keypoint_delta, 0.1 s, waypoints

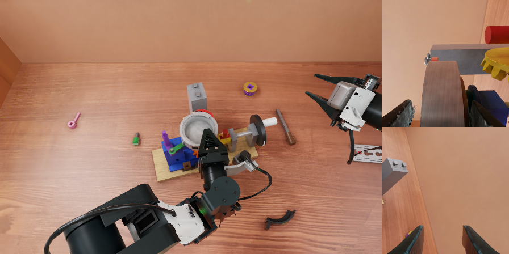R 223 415 319, -71 19 68, 34 -75 56, 33. L 8 590 298, -13 2 99, -3 100 -3, 49. Camera 754, -5 87 49, 100 6 0

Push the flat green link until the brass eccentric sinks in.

R500500500498504498501498503 L505496508508503502504494501
